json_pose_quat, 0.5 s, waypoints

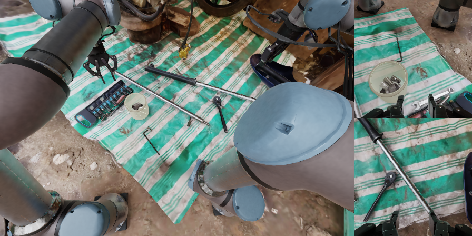R 519 -459 324, 0 0 -100, 44 -90 0, 48. L 546 238 222, -52 -18 -84, -33 94 0, 40. Camera 82 11 766, 41 -11 -91, -11 -99 7
{"right": {"position": [0.519, -0.459, 0.324], "rotation": [0.000, 0.974, 0.228, 0.001], "gripper": 0.048}, "left": {"position": [0.546, 0.238, 0.222], "rotation": [0.282, 0.159, -0.945, 0.046], "gripper": 0.040}}

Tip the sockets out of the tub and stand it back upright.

{"right": {"position": [0.519, -0.459, 0.325]}, "left": {"position": [0.480, 0.193, 0.158], "rotation": [0.380, 0.137, -0.913, 0.054]}}
